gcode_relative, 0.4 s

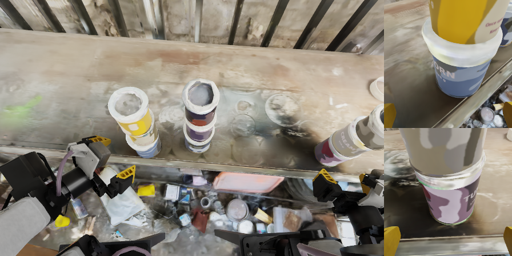R 158 -371 51, 92 -13 -38, -16 -99 -4, 94. L 235 184 51, 64 -66 -39, -72 -70 0, 94. Camera 70 16 571, 41 -4 -91, -5 -100 2

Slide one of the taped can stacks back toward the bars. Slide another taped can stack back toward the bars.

T1 G91 G1 X0.2 Y-0.3 Z0.2 A0.1 B-0.1 C0.1 S94.0
T2 G91 G1 X0.2 Y-0.4 Z-0.1 A0.1 B0.1 C-0.1 S94.0
